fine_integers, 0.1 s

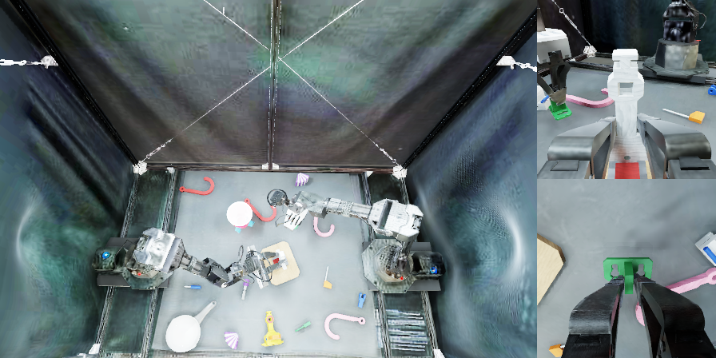R 164 -110 67, -1 -1 -100, 86 -51 -1, 7. L 8 -43 107, 36 -92 -11, -93 -37 -1, 18. Camera -219 16 1240, 44 -1 -90, 1 -100 1
16368,-11048,6725,-27259,-15598,207,715,821,-4269,10656,15750,-10879,14176,1752

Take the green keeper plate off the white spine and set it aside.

16266,-11038,5440,-27231,-15914,308,0,822,-4273,10657,15747,-10881,14178,680
